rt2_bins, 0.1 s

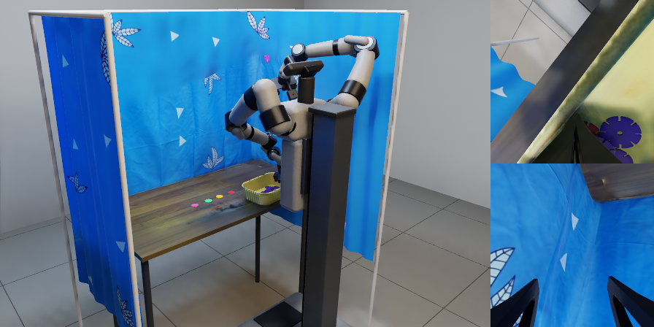R 362 -245 438, 49 -39 -78, 35 91 -24, 59. L 218 -163 17, -24 -9 -97, 73 64 -24, 0. Camera -1081 1152 824, 73 -59 -34, -63 -78 0

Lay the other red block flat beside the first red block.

0 128 128 128 128 128 128 85 129 131 128 128 128 128 253
